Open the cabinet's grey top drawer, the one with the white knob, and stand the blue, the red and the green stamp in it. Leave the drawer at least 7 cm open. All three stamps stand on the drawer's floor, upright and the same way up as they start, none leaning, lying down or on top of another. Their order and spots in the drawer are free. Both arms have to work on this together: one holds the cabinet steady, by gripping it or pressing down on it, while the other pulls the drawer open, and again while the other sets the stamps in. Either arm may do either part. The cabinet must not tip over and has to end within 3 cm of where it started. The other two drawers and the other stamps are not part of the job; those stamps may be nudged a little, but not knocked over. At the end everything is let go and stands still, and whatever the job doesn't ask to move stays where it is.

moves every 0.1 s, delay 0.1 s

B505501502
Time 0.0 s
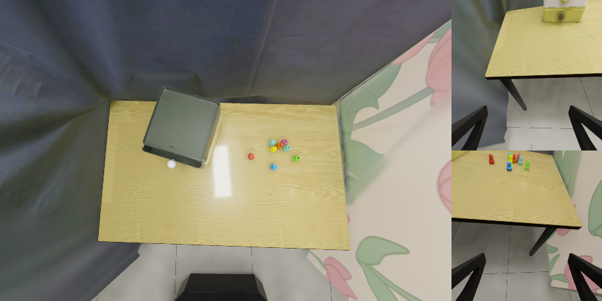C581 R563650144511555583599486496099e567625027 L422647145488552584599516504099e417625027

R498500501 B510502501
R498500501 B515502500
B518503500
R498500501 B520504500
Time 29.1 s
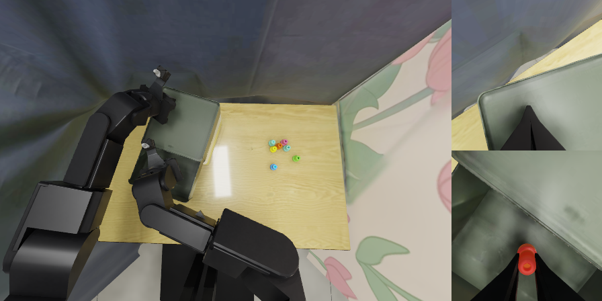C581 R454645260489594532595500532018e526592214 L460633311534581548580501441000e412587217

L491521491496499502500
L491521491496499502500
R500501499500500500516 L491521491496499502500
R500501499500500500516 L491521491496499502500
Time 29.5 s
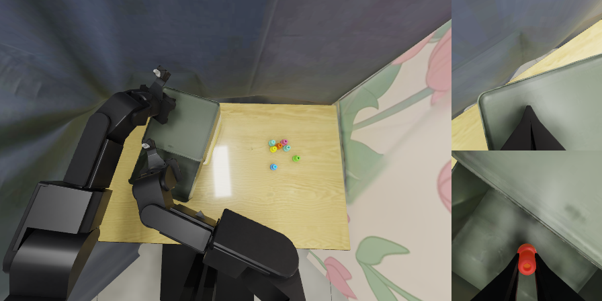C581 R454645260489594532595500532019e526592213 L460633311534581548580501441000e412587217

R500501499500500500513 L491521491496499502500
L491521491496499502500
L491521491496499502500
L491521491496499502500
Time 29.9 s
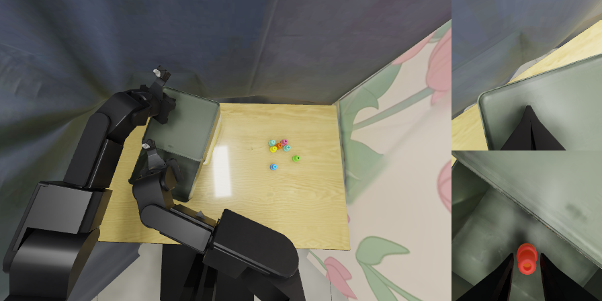C581 R454645260489594532595500532031e526592213 L460633311534581548580501441000e412587217

L491521491496499502500
R501497500502500500500 L491521491496499502500
R500493501503500501500 L491521491496499502500
R499486500506500502500 L491521491496499502500
R500481501509500503500 L491521491496499502500
R503472500516499505500 L491521491495499502500
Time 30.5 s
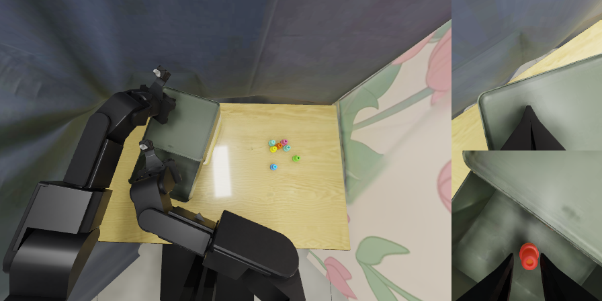C581 R453641260488592537595500531031e527593213 L460633311534581548580501441000e412587217

R505464500521499507500 L491521491496499502500
R515464495517498506500 L491521491496499502500
R524466494512499504500 L491521491496499502500
R544478497507502502500 L491521491496499502500
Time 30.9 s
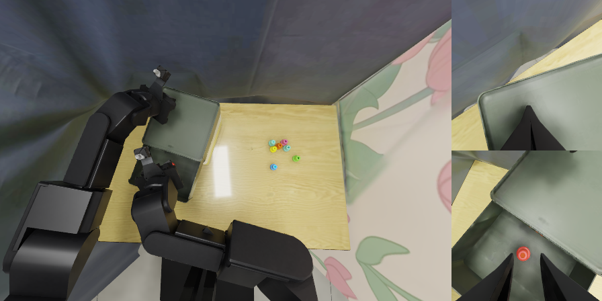C581 R457629261481580557595501530031e536593211 L460633311534581548580501441000e412587217

R557490497503503501500 L491521491496499502500
R567502498501505500500 L491521491496499502500
R569508496500505500500e556505465 L491521491496499502500
R566515495497504500500e551505463 L491521491496499502500
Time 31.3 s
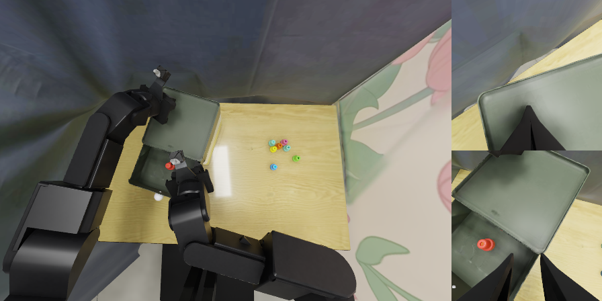C581 R482627260484577562597499525031e557592203 L460633311534581548580501441000e412587217

R565519495494504500500 L491521491496499502500
R566523498492505498500 L491521491496499502500
R565525499492506498500 L491521491496499502500
R564531498490506497500 L491521491496499502500
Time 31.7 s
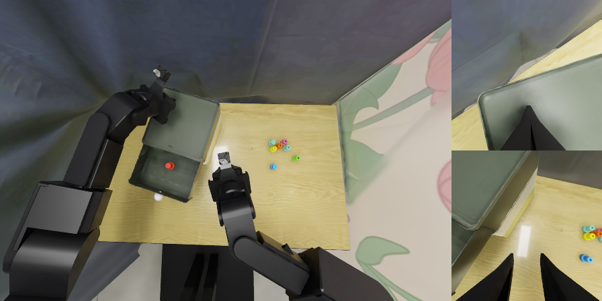C581 R505635258486583555598502522031e573591190 L460633311534581548580501441000e412587217

R567536498489507496500 L491521491496499502500
R570535500489507496505e522494477 L491521491496499502500
R570536500489507496505e519495479 L491521491496499502500
R568540499490508497500 L491521491496499502500
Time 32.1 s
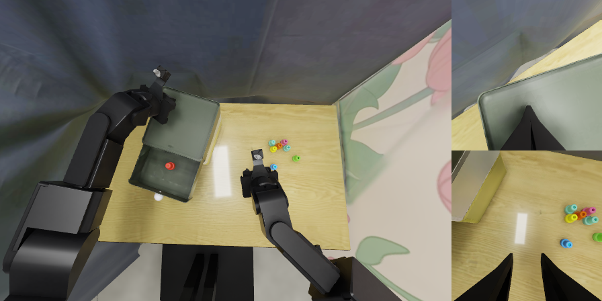C581 R528648257491590542599502516035e582588183 L460633311534581548580501441000e412587217

R567541500491507496500 L491521491496499502500
R553544502494506497500 L491521491496499502500
R540547505497505497500 L491521491496499502500
R523541502497504498500 L491521491496499502500
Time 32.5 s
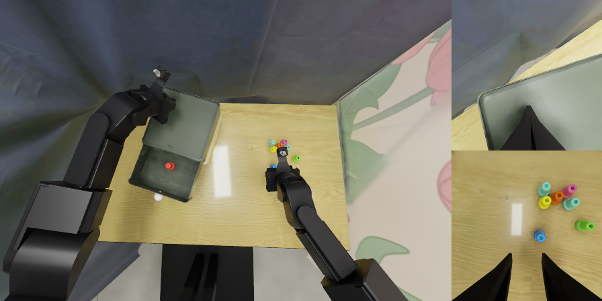C581 R547664258496593537599500511035e584588180 L460633311534581548580501441000e412587217

R508534501497502499500 L491521491496499502500
R500522501 L491521491496499502500
R502516500 L491521491496499502500
R503507501 L491521491496499502500
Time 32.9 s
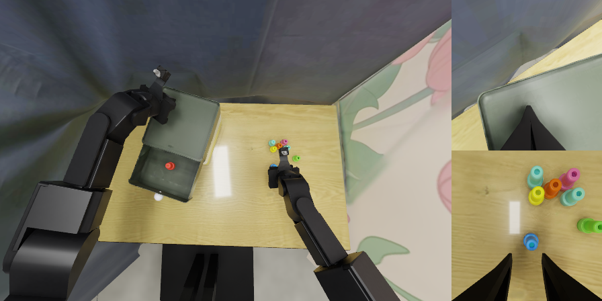C581 R549673259497594535600500510035e581591181 L460633311534581548580501441000e412587217

R502504501 L491521491496499502500
L491521491496499502500
L491521491496499502500
R499501501 L491521491496499502500
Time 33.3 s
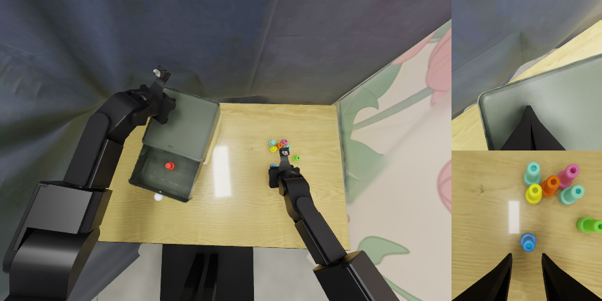C581 R550674258497594534600499509035e580591181 L460633311534581548580501441000e412587217

R499501501 L491521491496499502500
L491521491496499502500
L491521491496499502500
L491521491496499502500
L491521491496499502500
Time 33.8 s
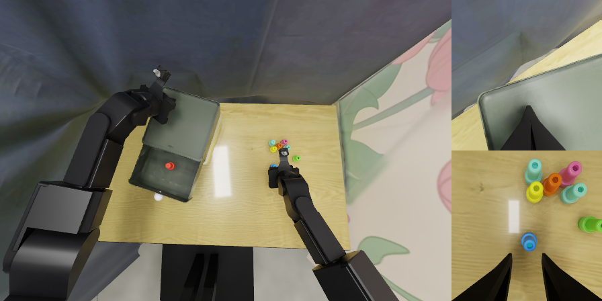C581 R549674258498594534600499509035e580591181 L460633311534581548580501441000e412587217

L491521491496499502500
L491521491496499502500
L491521491496499502500
R499499502 L491521491496499502500
L491521491496499502500
L491521491496499502500
L491521491496499502500
L491521491496499502500
L491521491496499502500
R500503501 L491521491496499502500
R501506502 L491521491496499502500
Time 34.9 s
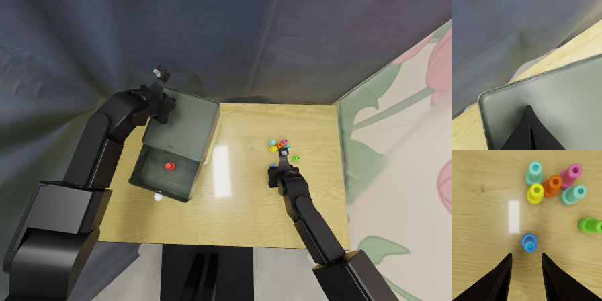C581 R549674259497594534600499510035e580592182 L460633311534581548580501441000e412587217

R501510503 L491521491496499502500
R501513504 L491521491496499502500
R502515505 L491521491496499502500
R503515505 L491521491496499502500
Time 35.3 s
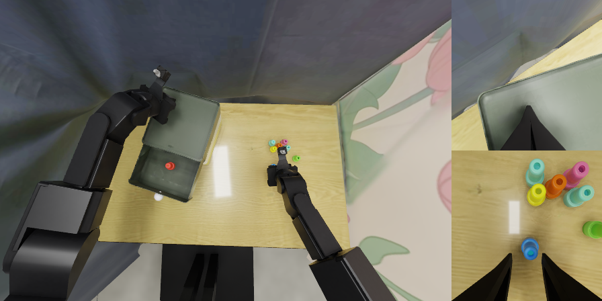C581 R549678260497594534599500510035e578593183 L460633311534581548580501441000e412587217

R504512504 L491521491496499502500
R504509503 L491521491496499502500
R503505502500501500474 L491521491496499502500
R502502501500501500474 L491521491496499502500
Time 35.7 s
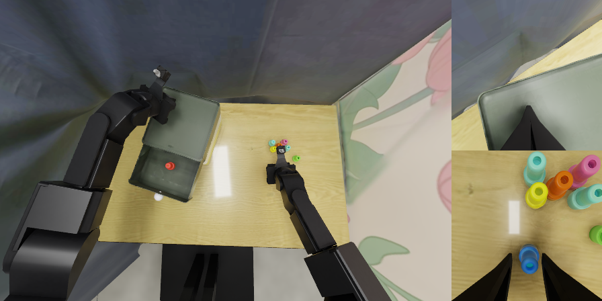C581 R550682261497594534600500509024e575594185 L460633311534581548580501441000e412587217

R501500501500500500485 L491521491496499502500
R500500501500500500492 L491521491496499502500
R501500500500500500492 L491521491496499502500
R500500500500500500492 L491521491496499502500
R500497500 L491521491496499502500
R500493500 L491521491496499502500
R501485501 L491521491496499502500
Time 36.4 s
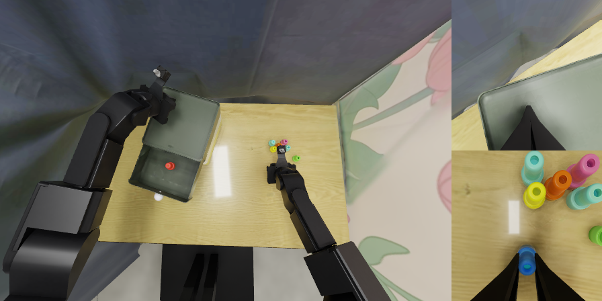C581 R550682261497594533600500509017e575594185 L460633311534581548580501441000e412587217

R499478501 L491521491496499502500
R502463502502499500490 L491521491496499502500
R502451503503499501490 L491521491496499502500
R489440505507497502490 L491521491496499502500
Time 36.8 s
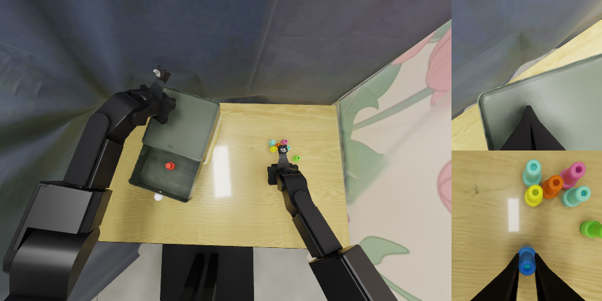C581 R550672260498595532600499509017e580591183 L460633311534581548580501441000e412587217

R478435505509496502490 L491521491496499502500
R456441502510494503490e506500492 L491521491496499502500
R445448502511493502490e496508497 L491521491496499502500
R435457498511494504490 L491521491496499502500
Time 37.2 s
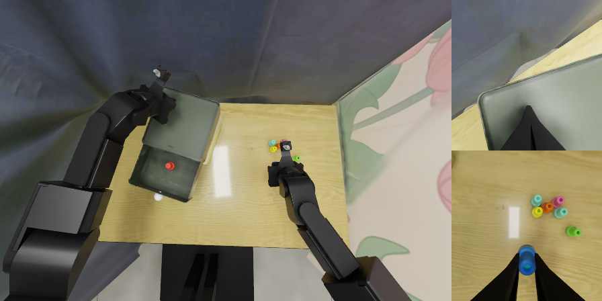C581 R541649263497590544599499510017e583588182 L460633311534581548580501441000e412587217

R429466491509492504490 L491521491496499502500
R430468490509492503490 L491521491496499502500
R434465493510493502490 L491521491496499502500
R433463495510492503490 L491521491496499502500
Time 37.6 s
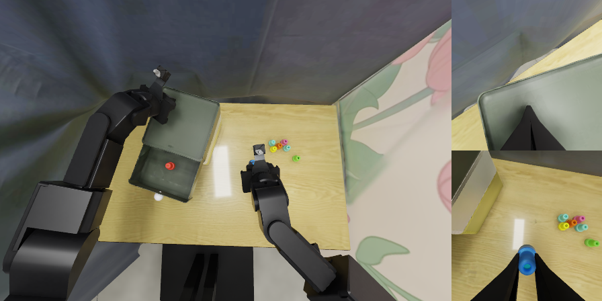C581 R520639261493585552599499515017e577592185 L460633311534581548580501441000e412587217

R433460497510493503490 L491521491496499502500
R434465495508494503490e463514522 L491521491496499502500
R432470494507494503490e457515522 L491521491496499502500
R431479493504494503490 L491521491496499502500
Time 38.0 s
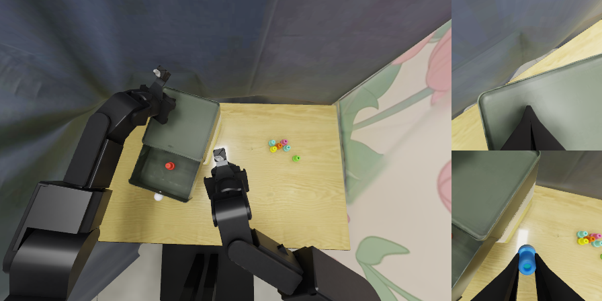C581 R496626261488579561598499521017e565596193 L460633311534581548580501441000e412587217

R431483494502492501490 L491521491496499502500
R442496496501493500490 L491521491496499502500
R454509498500495500490 L491521491496499502500
R474532497491498495490 L491521491496499502500
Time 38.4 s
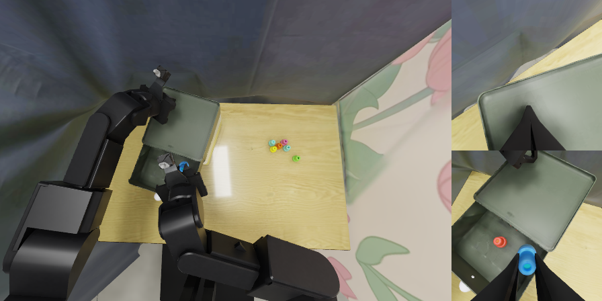C581 R470620258479577561595502531017e547599202 L460633311534581548580501441000e412587217

R485545497482500492490 L491521491496499502500
R494546499479501492490 L491521491496499502500
R500538504483501493490 L491521491496499502500
R504529505488502494490 L491521491496499502500
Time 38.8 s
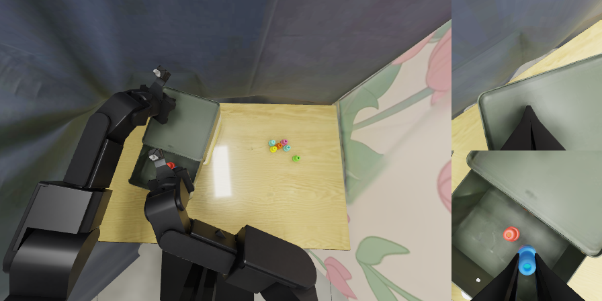C581 R463636256484590541594501533017e538600205 L460633311534581548580501441000e412587217

R505524503492502496490 L491521491496499502500
R502516501496500498490 L491521491496499502500
R502512501e500496504 L491521491496499502500
R501508500e502496504 L491521491496499502500
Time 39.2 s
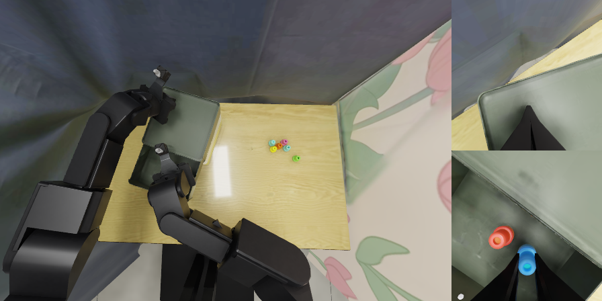C581 R463644256488594532595501532017e535599206 L460633311534581548580501441000e412587217

R504503501 L491521491496499502500
R504502501 L491521491496499502500
R504502501 L491521491496499502500
R503502500 L491521491496499502500
R503502500 L491521491496499502500
R503502500 L491521491496499502500
R503501501 L491521491496499502500
R503501501 L491521491496499502500
R503501501 L491521491496499502500
R502501500 L491521491496499502500
R502501500 L491521491496499502500
R502501500 L491521491496499502500
L491521491496499502500
L491521491496499502500
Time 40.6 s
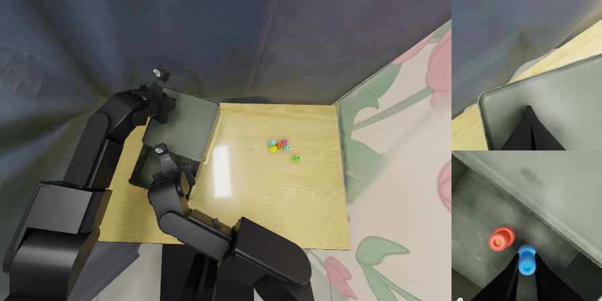C581 R463644257489594532595500532017e535598207 L460633311534581548580501441000e412587217

L491521491496499502500
L491521491496499502500
L491521491496499502500
R500501499500500500516 L491521491496499502500
R500501499500500500516 L491521491496499502500
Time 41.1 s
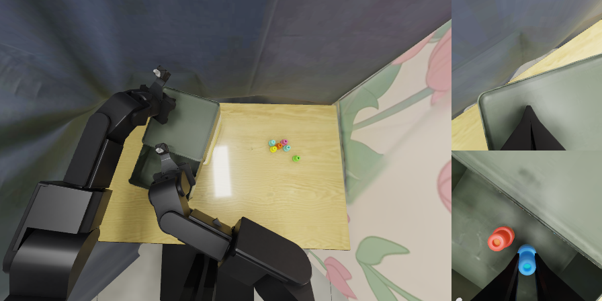C581 R463645257489594532595500532019e535598207 L460633311534581548580501441000e412587217

R500501500500500500514 L491521491496499502500
R497499500 L491521491496499502500
R496499499 L491521491496499502500
R496499499 L491521491496499502500
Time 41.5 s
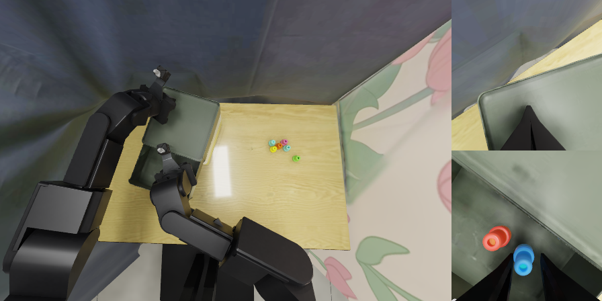C581 R464645257490594532595500532032e535598207 L460633311534581548580501441000e412587217

R497499500 L491521491496499502500
R498496501502500501500 L491521491496499502500
R498492500503500502500 L491521491496499502500
R498486500506500503500 L491521491496499502500
R497480499509499503500 L491521491496499502500
R501472499515499505500e515499497 L491521491495499502500
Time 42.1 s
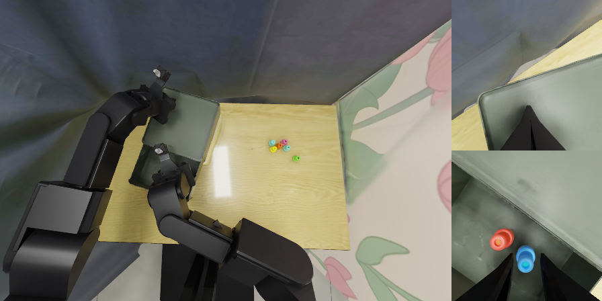C581 R463640258487591539595500531032e537598206 L460633311534581548580501441000e412587217

R503465499520499507500 L491521491496499502500
R512464498517499506500 L491521491496499502500
R519467498512500506500 L491521491496499502500
R538481505507505503500 L491521491496499502500
